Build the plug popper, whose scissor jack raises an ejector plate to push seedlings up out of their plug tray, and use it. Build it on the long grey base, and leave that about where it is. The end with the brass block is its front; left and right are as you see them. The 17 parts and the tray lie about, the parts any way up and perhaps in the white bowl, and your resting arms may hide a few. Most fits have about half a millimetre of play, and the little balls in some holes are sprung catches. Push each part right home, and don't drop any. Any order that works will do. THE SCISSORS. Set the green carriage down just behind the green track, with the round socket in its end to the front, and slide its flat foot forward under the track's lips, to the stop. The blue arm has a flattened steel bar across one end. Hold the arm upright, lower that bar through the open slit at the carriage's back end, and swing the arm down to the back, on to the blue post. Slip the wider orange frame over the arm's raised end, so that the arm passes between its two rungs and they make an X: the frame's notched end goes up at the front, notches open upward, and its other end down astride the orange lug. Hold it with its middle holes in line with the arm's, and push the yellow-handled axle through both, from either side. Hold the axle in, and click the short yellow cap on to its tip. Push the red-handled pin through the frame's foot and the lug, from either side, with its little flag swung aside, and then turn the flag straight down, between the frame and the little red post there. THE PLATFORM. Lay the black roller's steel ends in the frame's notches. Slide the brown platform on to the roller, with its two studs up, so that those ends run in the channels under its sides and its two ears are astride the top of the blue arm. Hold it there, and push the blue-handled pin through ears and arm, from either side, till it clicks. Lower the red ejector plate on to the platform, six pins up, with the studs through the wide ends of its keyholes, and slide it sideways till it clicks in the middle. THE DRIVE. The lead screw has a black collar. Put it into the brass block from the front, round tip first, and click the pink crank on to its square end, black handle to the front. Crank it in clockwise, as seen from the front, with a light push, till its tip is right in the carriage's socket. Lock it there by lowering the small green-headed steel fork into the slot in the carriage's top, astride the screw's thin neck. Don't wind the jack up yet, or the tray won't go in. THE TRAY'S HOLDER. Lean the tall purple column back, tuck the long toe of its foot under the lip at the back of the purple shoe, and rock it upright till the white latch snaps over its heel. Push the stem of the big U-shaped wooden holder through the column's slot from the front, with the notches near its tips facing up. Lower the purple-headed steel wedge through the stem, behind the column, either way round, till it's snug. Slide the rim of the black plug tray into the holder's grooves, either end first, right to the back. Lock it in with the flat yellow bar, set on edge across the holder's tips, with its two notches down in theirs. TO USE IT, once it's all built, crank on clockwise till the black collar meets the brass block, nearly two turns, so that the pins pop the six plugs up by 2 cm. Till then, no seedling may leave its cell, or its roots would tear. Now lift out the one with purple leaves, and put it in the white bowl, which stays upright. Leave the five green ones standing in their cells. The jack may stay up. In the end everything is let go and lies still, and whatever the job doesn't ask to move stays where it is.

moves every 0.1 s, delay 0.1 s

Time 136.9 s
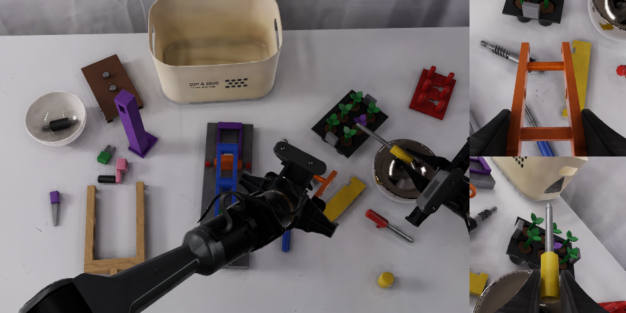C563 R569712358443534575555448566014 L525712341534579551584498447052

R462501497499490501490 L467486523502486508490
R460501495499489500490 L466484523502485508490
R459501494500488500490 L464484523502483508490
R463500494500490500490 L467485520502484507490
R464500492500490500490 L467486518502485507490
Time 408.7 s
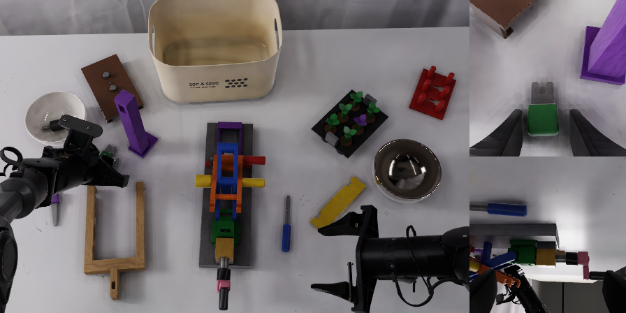C563 R533719315423562515484504401084 L437741370524579557593498462035

L498497504
L498498503
L498498503
L498498503
L498498503
L498498503
L498498503
L498498503
L498498503
L498498503
L498498503
L498498503
L498498503
L498498503
L498498503
L498497503
L498498503
L499498502
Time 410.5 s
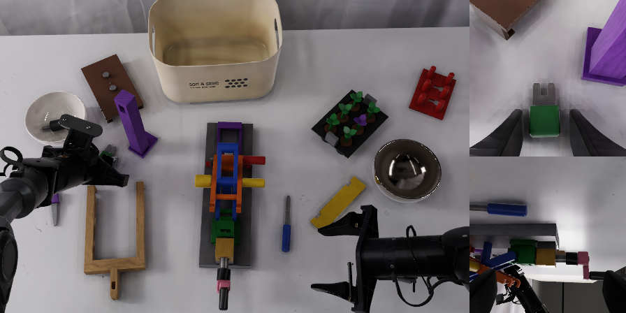C563 R533719315423562515484504401084 L437741370524578557593499463035

L499498502
L499498502
L499498502
L499498502
L499499501
L499499501500499500465
L499499501500499500465
L500499501500499500479
L500499501500500500480
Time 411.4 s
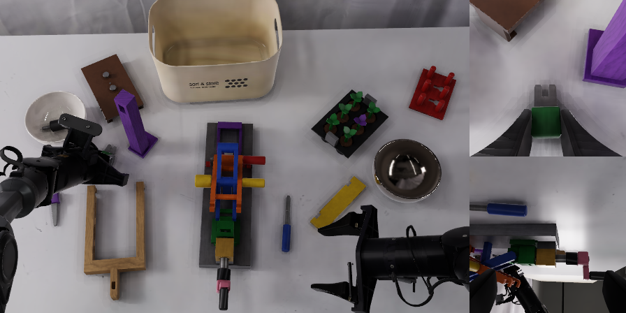C563 R533719315423562515484504401084 L436740371524578558593499463021

L500499501500500500480
hold
hold
hold
hold
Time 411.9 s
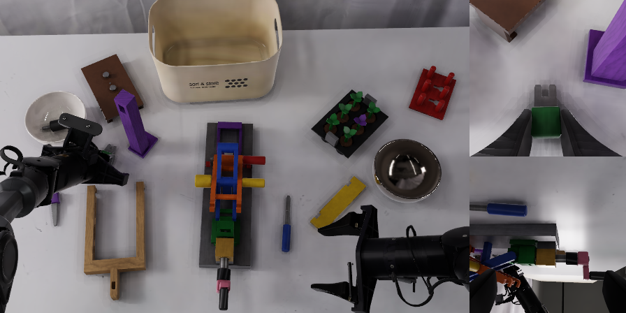C563 R533719315423562515484504401084 L436740371523578558593499463021

L497483491
L494467481
L498458464
L501458452
L505467449499501500490
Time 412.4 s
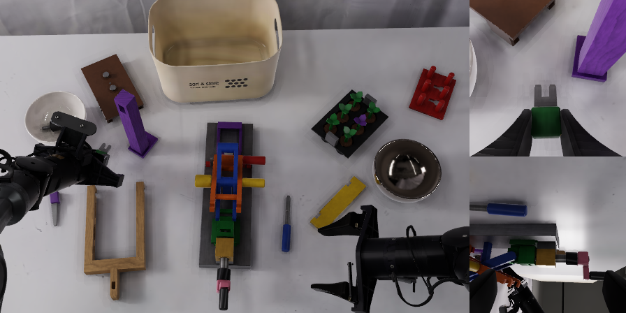C563 R533719315423562515484504401084 L436730365523578559593501463021

L508475453499502500490
L510478456499503501490
L509486469499503500490
L515491478500510503490
L522493484501516506490
